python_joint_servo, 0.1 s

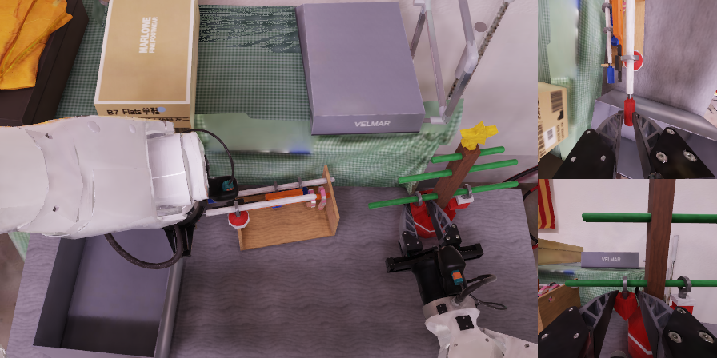R joints -77 -19 18 -111 38 -39 -46, 410 -232 -9, 98 18 0, 18 -98 1, 33. L joints -59 -76 68 -123 -101 30 -11, 363 134 62, 21 3 -98, -96 -17 -21, 16. Camera 24 3 876, 44 0 -90, 1 -100 0
right.servo_j([-1.351, -0.337, 0.307, -1.935, 0.668, -0.680, -0.800])
right.gripper.move(0.033)
left.servo_j([-1.038, -1.332, 1.189, -2.143, -1.761, 0.526, -0.193])
left.gripper.move(0.016)

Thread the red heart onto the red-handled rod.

right.servo_j([-1.358, -0.380, 0.302, -1.968, 0.620, -0.629, -0.852])
right.gripper.move(0.000)
left.gripper.move(0.000)
